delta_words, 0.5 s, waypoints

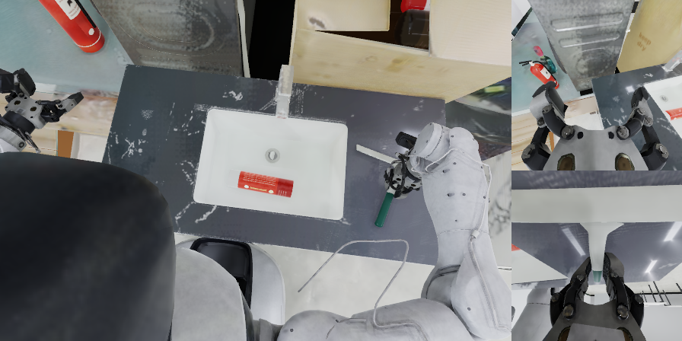R 389 872 169, -7 98 -16, 93 0 -37, 21. L -455 641 367, 35 24 90, 93 -1 -36, 120. Camera 1051, 0 97 24, 100 0 0

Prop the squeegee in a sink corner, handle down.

R left 27 up 38 away 9 tipaway 6 ccw 5 tipright 2 close 21
